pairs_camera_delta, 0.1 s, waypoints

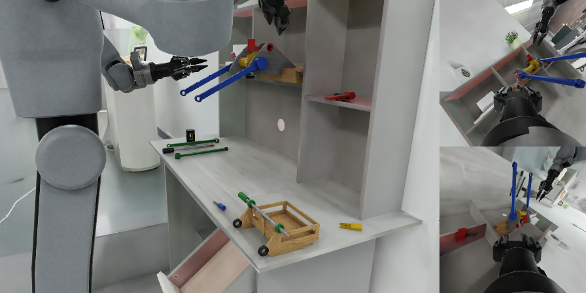R 146 -315 879, 18 21 96, -57 -78 27, 41. L -54 -291 1158, 99 -15 -6, 10 85 -52, 25. Camera 410, 0 -96 -28

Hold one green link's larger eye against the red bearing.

R: position x=+2 y=-5 z=-1 rotation rx=-2.0 ry=-0.2 rz=-0.6 grip=-1 | L: position x=-4 y=+6 z=+13 rotation rx=+2.2 ry=-0.2 rz=+1.7 grip=+1
